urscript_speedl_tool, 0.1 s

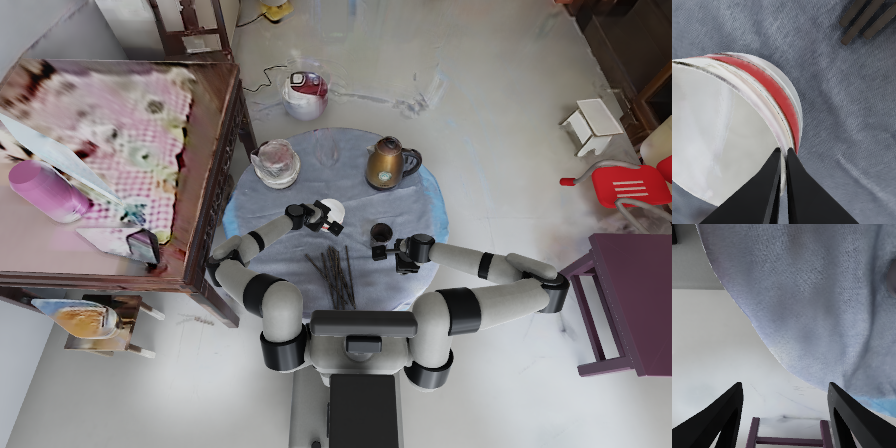R 220 1084 435, -2 100 -4, 0 4 100, 54. L -53 1176 645, 16 96 22, -57 27 -78, 4. Camera 1279, 0 88 48, 100 0 0

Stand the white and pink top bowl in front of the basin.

speedl(in_tool([0.039, 0.028, 0.011, -0.03, 0.03, -0.09]), a=5) # right
rq_move(187) # right
speedl(in_tool([0.004, -0.014, -0.048, 0.00, 0.00, 0.00]), a=5) # left
rq_move(255) # left
